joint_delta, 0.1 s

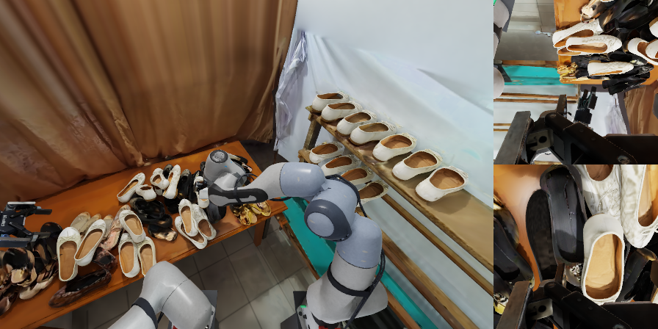R joints 8 24 43 -106 -21 141 50, 470 251 223, 16 26 -95, -19 95 23, 88. L joints -37 -63 72 -85 14 63 89, 174 693 466, 36 -61 -71, 86 51 0, 88. Camera -129 70 1092, 68 -2 -73, 0 -100 3

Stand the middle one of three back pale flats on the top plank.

R513524492521486511503501
